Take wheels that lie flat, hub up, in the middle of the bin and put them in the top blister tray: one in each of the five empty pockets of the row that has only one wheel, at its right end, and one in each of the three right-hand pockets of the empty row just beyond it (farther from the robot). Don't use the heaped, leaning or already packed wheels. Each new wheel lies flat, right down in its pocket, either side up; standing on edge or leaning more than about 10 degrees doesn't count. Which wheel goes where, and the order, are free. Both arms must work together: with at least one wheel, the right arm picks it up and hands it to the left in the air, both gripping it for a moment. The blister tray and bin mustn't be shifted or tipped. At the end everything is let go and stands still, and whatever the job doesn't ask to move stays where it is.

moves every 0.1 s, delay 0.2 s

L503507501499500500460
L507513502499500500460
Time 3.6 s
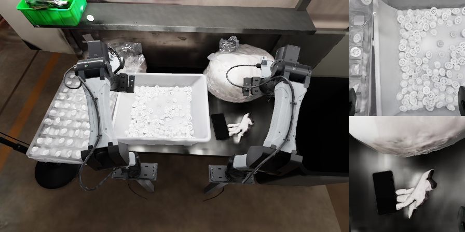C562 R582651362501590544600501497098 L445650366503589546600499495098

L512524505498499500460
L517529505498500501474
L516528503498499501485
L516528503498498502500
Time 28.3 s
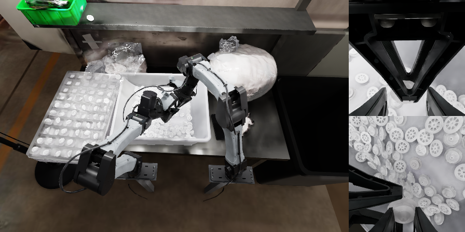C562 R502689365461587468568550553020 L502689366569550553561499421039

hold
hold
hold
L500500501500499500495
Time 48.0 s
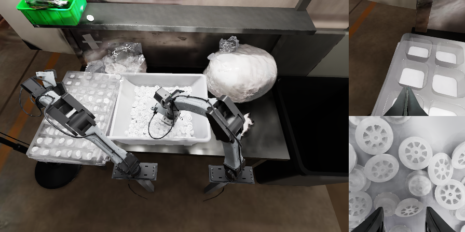C562 R494718358489599509541497591039 L349691403487548587599498516000

R500486502506470503500
R500486502506470503500
R500487502507469503500
R500487502507469503500
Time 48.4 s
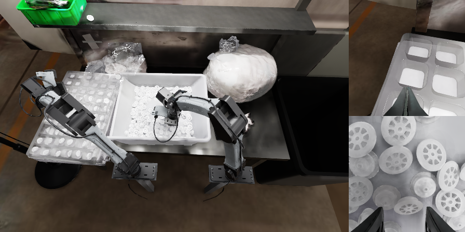C562 R495717358486599508515494599039 L349691403487548587599498516000

R501487501506470503500
R500487501506472503500
R500487502505478504500
R499487502505483504500
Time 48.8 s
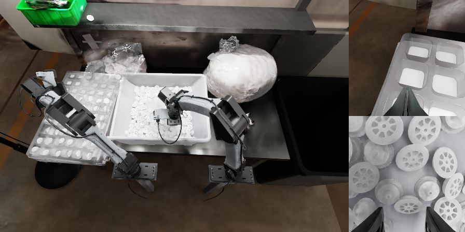C562 R495717358483598507487490599039 L349691403487548587599498516000

R499487502503489504500
R499487502503493503500
R499487502502496503500
R499488502502498503500
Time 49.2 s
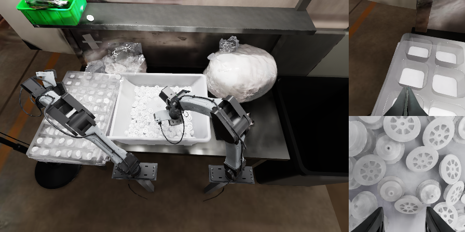C562 R495717358481598506472488595039 L349691403487548587599498516000

R499488502502498503500
R499488502502499503500
R499489502502499503500
R500494501
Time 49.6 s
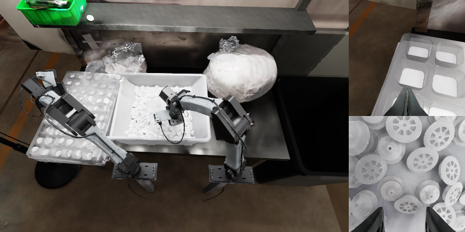C562 R495716358480598507470487594039 L349691403487548587599498516000

hold
hold
hold
hold
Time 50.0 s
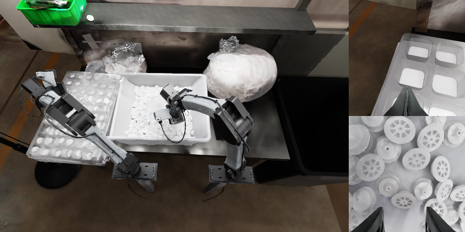C562 R495714359477597508469485594039 L349691403487548587599498516000

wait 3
R501504501
R501508502
R502508501
R502509500
R501511500
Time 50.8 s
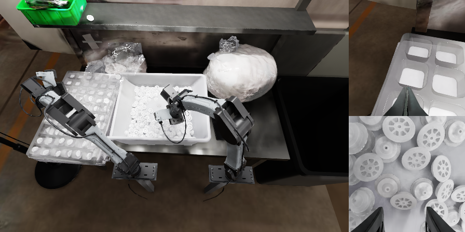C562 R495715359477597509470484594039 L349691403487548587599498516000

R501512500
R501513499
R502516498498500498500
R502515498497500498500
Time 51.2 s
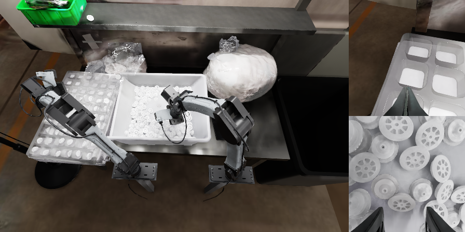C562 R495716360476597510470483594039 L349691403487548587599498516000

R502514498497500497500
R502513498497500497500
R501513498497500497500
R501513498497500497500
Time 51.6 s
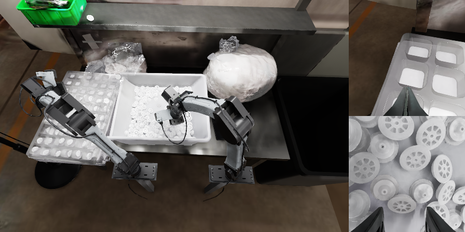C562 R495717360475596510470483594039 L349691403487548587599498516000

R501513498497500497500
R501510499
R500504500
hold
hold
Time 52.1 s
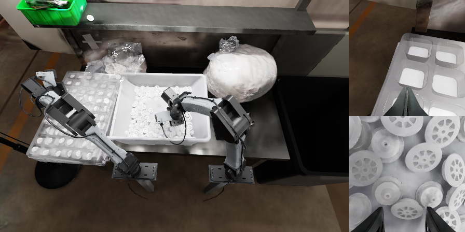C562 R496720359478597507470486594039 L349691403487548587599498516000

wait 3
R499498501
R499498501
hold
hold
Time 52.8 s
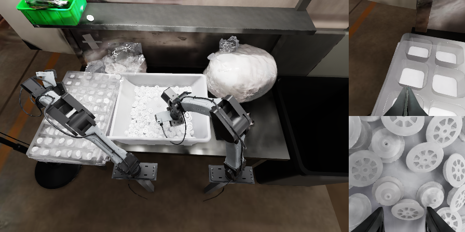C562 R496720359478597507469486594039 L349691403487548587599498516000

hold
R498499502
R498499503
R498500502
hold
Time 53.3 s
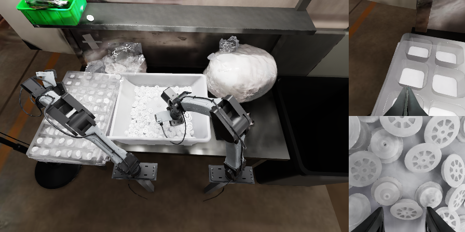C562 R495720359478597507470486594039 L349691403487548587599498516000

hold
hold
R500500501500500500495
R500500501500500500495
R500500500500500500495
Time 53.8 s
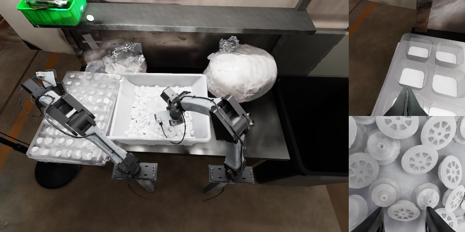C562 R495720360478597507470486594039 L349691403487548587599498516000

R500500500500500500495
R501500500500500500495
R501500500500500500495
R500500500500500500495
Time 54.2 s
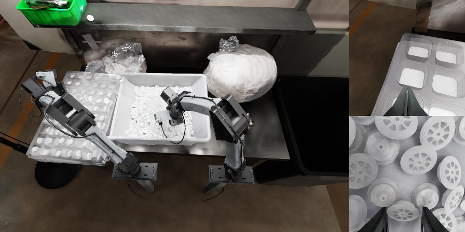C562 R495720360478597507470486594031 L349691403487548587599498516000

R500500499500500500495
R500500499500500500495
R501500500500500500495
R501500500500500500495
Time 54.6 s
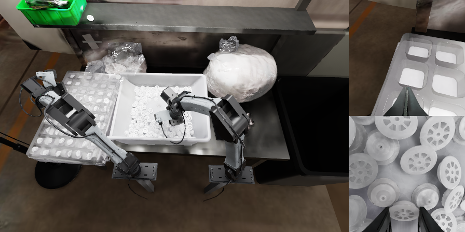C562 R495720360478597507470486594027 L349691403487548587599498516000

R500500499500500500508
hold
hold
hold
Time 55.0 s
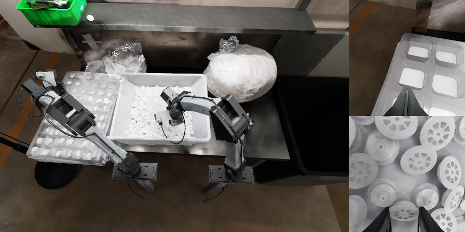C562 R495720360478597507470486594027 L349691403487548587599498516000

R500493501502500502500 L500492500502500501533
R499486502503500503500 L500485499503499502533
R497476503506500506500 L507476498505501501517
R496465505508500508500 L514469497506502498500
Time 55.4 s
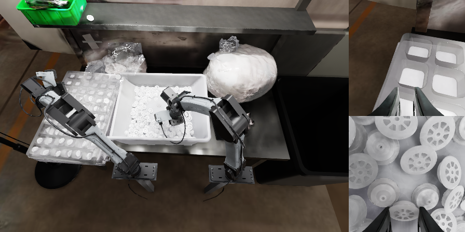C562 R495720360478597507470486594027 L349691403487548587599498516024

R497465505507500511500 L528465494506504494500
R500472503504501511500 L539464493506505491500
R503481501501501511500 L546467492505506488500
R503489498499501508500 L535477495504505491500
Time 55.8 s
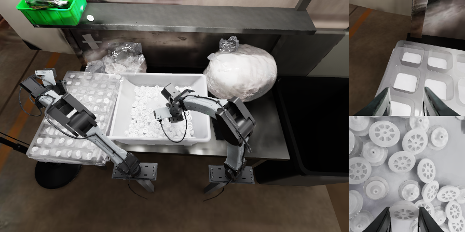C562 R493712362471595513471478593027 L353686402490545589599495514032

R502486498498501511500 L538481497503506489500
R502482499498502514500 L545484497503507487500
R504478500497502517500 L552482496503508485500
R504475500496502518500 L555477496504509485500
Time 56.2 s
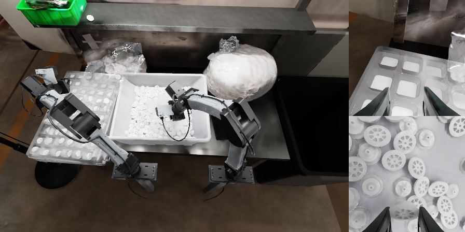C562 R494709363463592513475477594027 L362681400498542591598485509032

R504475500495502519500 L556477495504509484500
R503476499495502519500 L555480494504509484500
R503477498495502519500 L555483493504509483500
R502477497494502519500 L555484492504509482500
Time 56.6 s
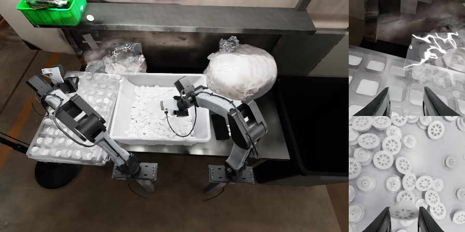C562 R496704366450586512483476596027 L376676399511539591596471501032

R502478497494502519500 L555484492504509482500
R503477497494502520500 L555484491501509483500
R503477496494503520500 L555485490499510483500
R503477496494502520500 L553486490497510484500
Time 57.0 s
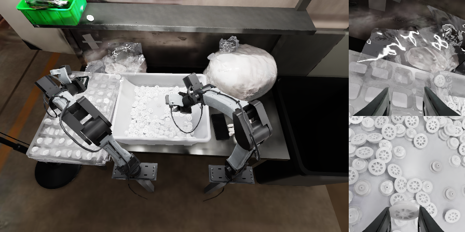C562 R498699368437577511490478597027 L391674398524533591589456492032

R502477495493502519500 L552489489497511485500
R503478496493502519500 L553491489497511485500
R503478496493502519500 L553492488497511485500
R504477495493502520500 L553493487496510485500
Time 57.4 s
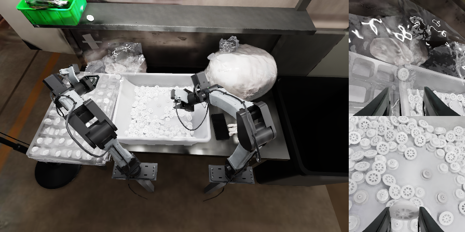C562 R499694371425565511498481598027 L406671396538531587580442485032

R504477494493502520500 L553493486496510485500
R505477494492502519500 L553494485495510485500
R505477494492502519500 L553495485495511484500
R505477494492502519500 L552496485495511484500
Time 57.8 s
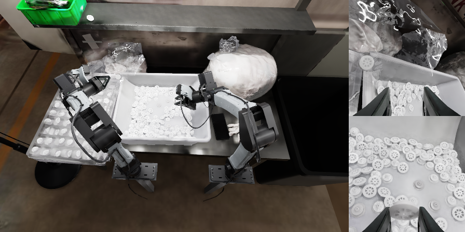C562 R501689373415551512505485599027 L421669394551527582570431480032

R505478493491501519500 L551497485494510484500
R506480493490501518500 L551496484493510485500
R506481493489501517500 L551497483492510485500
R506483492489501515500 L548498484492510486500
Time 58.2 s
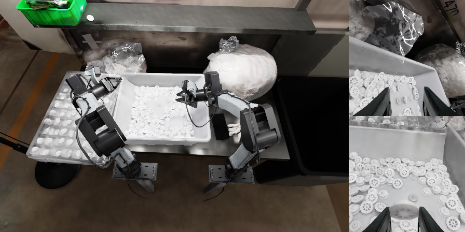C562 R502683375407535514511488599027 L436669391563523574557421476032

R505487491489500512500 L548500483490511486500
R504490491490500509500 L548501483488511487500
R504492491492499507500 L546501483488511489500
R503494492494499505500 L545501483489511490500
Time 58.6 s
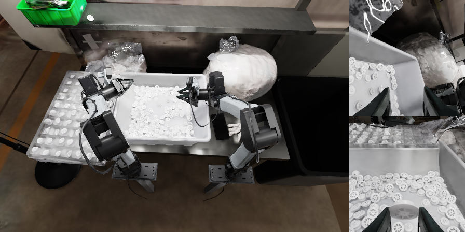C562 R503679376404522515514495599027 L451669388573519565543413477032

R503496492495499503500 L546503482489511490500
R502497493497500502500 L546504481488510490500
R502498494 L546505481487510489500
R502498494 L545505481486510489500
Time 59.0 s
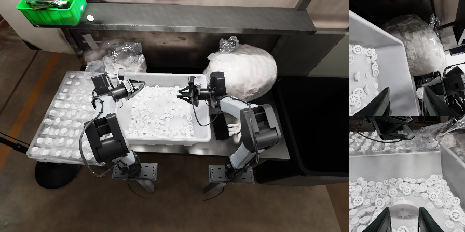C562 R504678376403519514514500599027 L465670385582518554533408480032

R502497495 L544506481484510489500
R501496497 L530505484486506492500
R501497499 L526506486486506493500
L525506488488505493500
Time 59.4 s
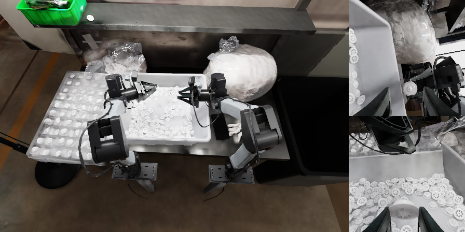C562 R504678374403519513514503599027 L478671382589514544524404483032

L527506488489506494500
L519509490488504495500
L515511492488503496500
L514511493490503496500
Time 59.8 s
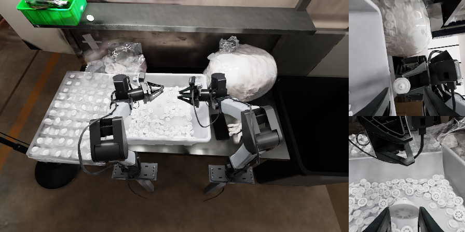C562 R504677374403518513514502599027 L487671379593511536516402489032

L515512493491503497500
L513512493491503497500
L512511494492502498500
L511510494492502498500
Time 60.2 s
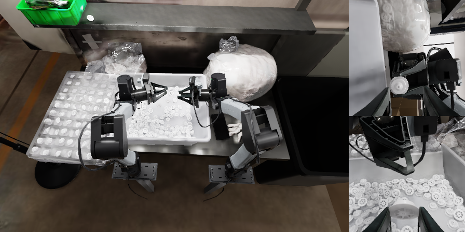C562 R504677374403518513514502599027 L491672378594509532512401493032

L511510494493502498500
L510510495493501498500
L507510495493501499500
L504510495494500499500
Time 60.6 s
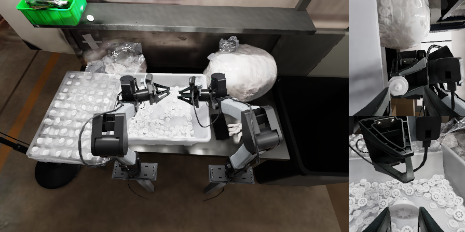C562 R504677374403518513514502599027 L494672378595508529510401495032

L503508496495499500500
L503508496496499500500
L503508496496500500500
L502508497496499500500
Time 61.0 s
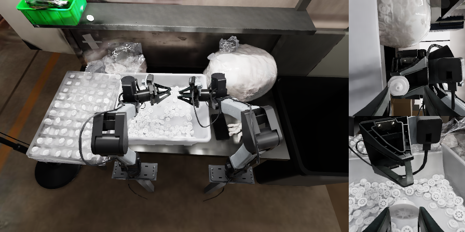C562 R504677374403518513514502599027 L495673378596508528509400497032

L502506498
L501503500
hold
hold
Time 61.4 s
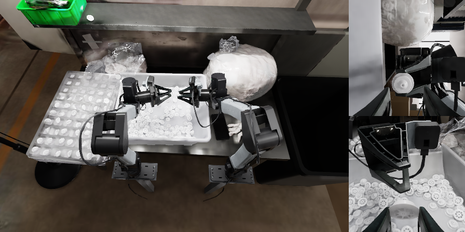C562 R504677374403518513514502599027 L496675376596508528508400501032

hold
hold
hold
L506502498
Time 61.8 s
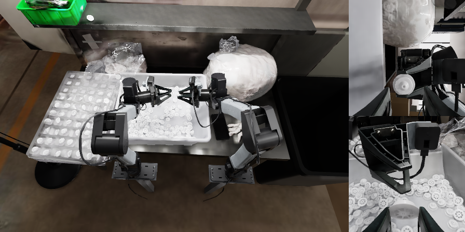C562 R504677374403518513514502599027 L496675377595509528509400501032

L510503497
L509505498
L507505500
L507504501
L508504500
